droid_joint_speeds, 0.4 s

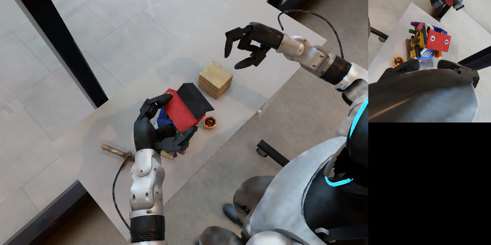R joints -9 -66 2 -8 18 -3 8, 315 -180 232, 16 82 -54, 84 18 52, 29, tips -21 68 129, -21 103 123, -51 43 53. L joints -47 59 -51 -7 -88 10 3, 301 29 262, -22 -92 32, 96 -27 -12, 83, tips 23 29 128, 23 121 127, 47 33 51. Camera 134 191 719, 28 -30 -91, -73 -68 0

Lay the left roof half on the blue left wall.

[0.61, -0.12, -0.58, 0.07, 0.04, 0.13, 0.17, 0.65, 0.000, 0.000, 0.000, 0.000, 0.000, 0.000, 0.000, 0.000, 0.000, 0.33, -0.29, -0.08, -0.12, 0.37, -0.42, 1.05, 0.43, 0.000, 0.000, 0.000, 0.000, 0.000, 0.000, 0.000, 0.000, 0.000]
